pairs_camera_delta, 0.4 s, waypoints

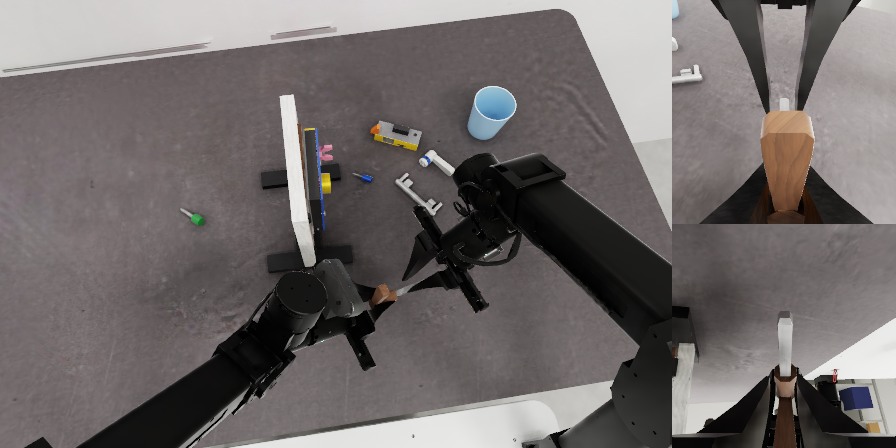R 114 89 654, -60 58 55, 42 81 -40, 16. L 71 117 661, 81 -14 56, 43 80 -41, 17. Camera 747, -1 -35 -94

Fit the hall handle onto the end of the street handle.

R: position x=+20 y=-48 z=-15 rotation rx=+17.5 ry=-7.1 rz=-6.0 | L: rotation rx=+0.1 ry=+0.0 rz=+0.1 grip=-17
